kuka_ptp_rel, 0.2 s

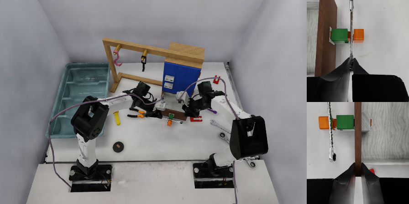R joints 9 86 55 -40 -35 -59, 284 -188 91, 17 61 -78, 96 -27 0, 10. L joints -38 113 73 -19 53 54, 275 -50 82, -23 -83 -51, -96 28 -2, 7. Camera -167 10 942, 53 -2 -85, -2 -100 1

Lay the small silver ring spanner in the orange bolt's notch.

R: GRIP(0.0)
L: PTP_REL {A1 0.00, A2 0.40, A3 -0.55, A4 0.96, A5 0.00, A6 0.00}
L: GRIP(0.0)
